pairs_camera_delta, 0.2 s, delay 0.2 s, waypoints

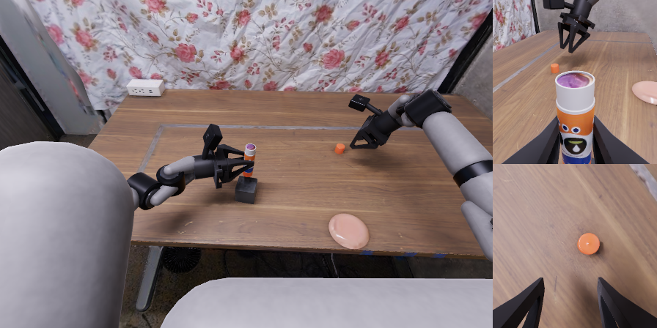R 332 -69 732, -38 39 84, 60 -59 54, 46. L 4 -9 610, 95 -13 27, 28 71 -65, 26. Base. Camera 561, 0 -69 -72

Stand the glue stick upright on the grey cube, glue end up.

R: position x=-4 y=-9 z=+20 rotation rx=-1.6 ry=+0.5 rz=+2.0 grip=+1 | L: position x=-4 y=+11 z=-3 rotation rx=-0.2 ry=+1.2 rz=-2.5 grip=-26
